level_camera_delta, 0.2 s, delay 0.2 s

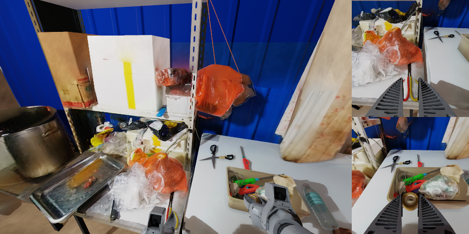R 303 523 353, 18 61 77, 97 0 -23, 42. L -33 592 333, 12 58 81, 99 0 -15, 37. Base. Camera 662, 0 44 90, 100 -1 0

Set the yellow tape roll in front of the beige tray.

R502517485500500500495 L500500500500500500501 B500500500
